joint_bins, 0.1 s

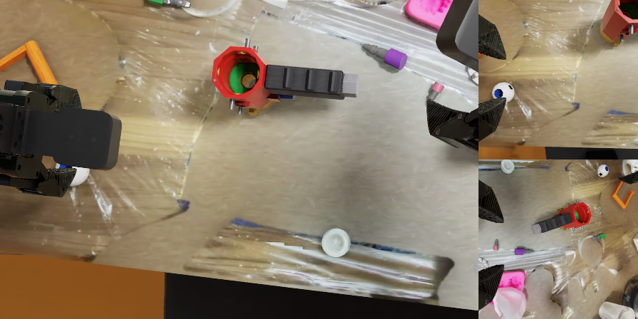R joints -34 -89 72 -134 -46 24 12, 283 -211 175, 24 52 -82, 91 -42 0, 55. L joints -66 50 -104 -139 33 83 -15, 231 185 101, 2 2 -100, -99 12 -2, 52. Camera 146 -210 901, 8 25 -96, 2 -97 -25

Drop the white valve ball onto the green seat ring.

128 128 128 128 128 128 128 148 125 129 124 131 140 124 141 141
